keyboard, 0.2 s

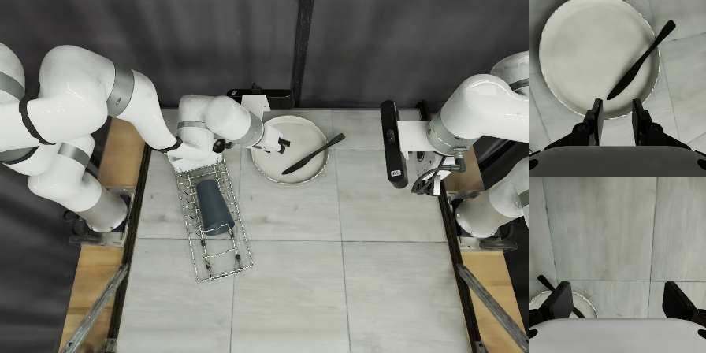R 341 697 326, 5 100 4, -2 4 -100, 89. L 30 829 461, 41 89 22, 90 -34 -28, 32. Camera 984, 0 91 41, 100 0 0

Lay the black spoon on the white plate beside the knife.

L> a23 r34 w1 k8 q15 l4 x1
